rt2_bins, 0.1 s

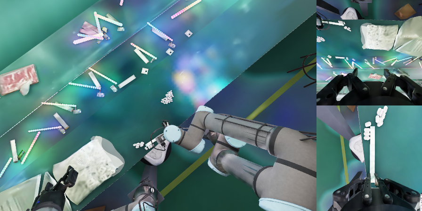R 220 -59 16, 0 -1 -100, 99 -11 0, 15. L 377 365 436, 49 1 -87, 1 100 1, 88. Camera 295 -32 1059, 9 -7 -99, -63 -77 0

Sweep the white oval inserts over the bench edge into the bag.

0 126 128 129 127 129 128 255 128 128 128 128 128 128 0
